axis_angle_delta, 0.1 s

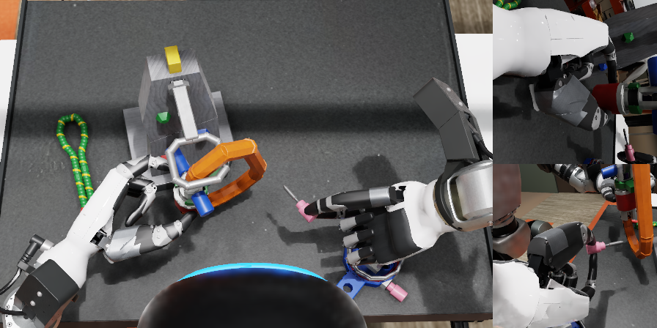R 279 -79 130, 9 98 -20, 15 -21 -97, 12, tips 5 87 180, -5 117 177, -14 82 116, -32 84 115, -51 89 116. L 293 57 146, 15 -98 8, -97 -17 -17, 36, tips -3 -72 184, -12 -126 180, -21 -81 116, -38 -83 114, -56 -87 113. Camera 2 17 861, 42 -3 -91, -1 -100 3

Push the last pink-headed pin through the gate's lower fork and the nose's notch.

right position: -1.3 3.7 0.4; rotation: 0.96 0.18 -0.22 13.5; gripper: 0.0; index: 0.0 0.0 0.0; middle: 0.0 0.0 0.0
left position: 0.0 0.0 0.0; gripper: 0.0; thumb: 0.0 0.1 0.0; index: 0.0 0.1 0.0
